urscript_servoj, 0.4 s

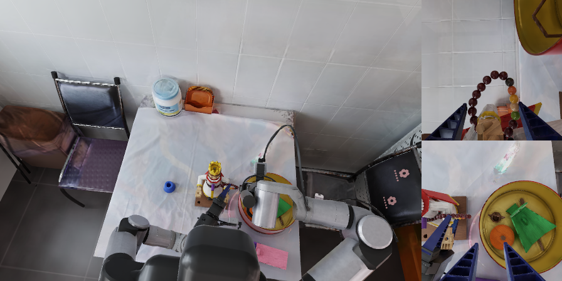R joints -93 -71 66 -133 -73 86 -2, 385 -155 297, 52 -1 -85, 0 -100 1, 31. L joints -46 23 -93 -85 -66 70 60, 428 -65 140, 88 -47 0, 1 0 -100, 61. Camera 28 0 1264, 49 3 -87, 11 -99 2
servoj([-1.6267, -1.2413, 1.1481, -2.3281, -1.2757, 1.4955, -0.0401]) # right
rq_move(178) # right
servoj([-0.7967, 0.4002, -1.6188, -1.4808, -1.1550, 1.2132, 1.0468]) # left
rq_move(104) # left

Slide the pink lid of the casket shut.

servoj([-1.5523, -1.2797, 1.1617, -2.3468, -1.3949, 1.4706, -0.0397]) # right
rq_move(176) # right
servoj([-0.7722, 0.4245, -1.6404, -1.5409, -1.1747, 1.2429, 1.0717]) # left
rq_move(60) # left
